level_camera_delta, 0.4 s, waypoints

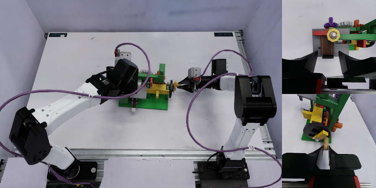R 162 878 530, -96 25 16, 10 -25 96, 16. L -86 780 476, 9 70 71, 99 -1 -11, 72. Camera 955, -2 88 48, 100 2 0

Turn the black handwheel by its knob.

R500500500500500500484 L498499500500499501501
